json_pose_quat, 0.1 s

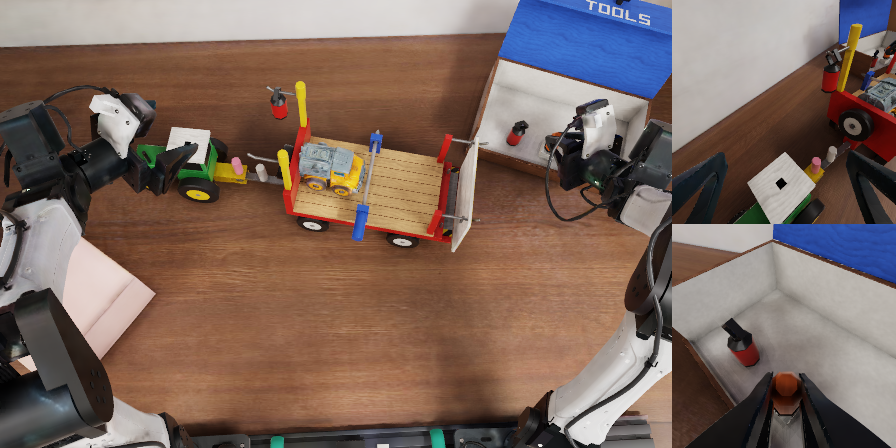R 483 -367 66, 79 34 -50, 38 -92 -4, 20. L 444 246 207, 65 -68 -34, -74 -67 -8, 89. Camera 23 28 898, 36 -2 -93, -4 -100 0
{"right": {"position": [0.483, -0.367, 0.066], "rotation": [0.112, -0.852, -0.159, -0.486], "gripper": 0.020}, "left": {"position": [0.444, 0.246, 0.207], "rotation": [0.201, 0.738, -0.352, 0.539], "gripper": 0.089}}

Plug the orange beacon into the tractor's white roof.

{"right": {"position": [0.486, -0.359, 0.124], "rotation": [0.104, -0.838, -0.174, -0.506], "gripper": 0.013}, "left": {"position": [0.418, 0.264, 0.202], "rotation": [0.211, 0.743, -0.311, 0.554], "gripper": 0.090}}
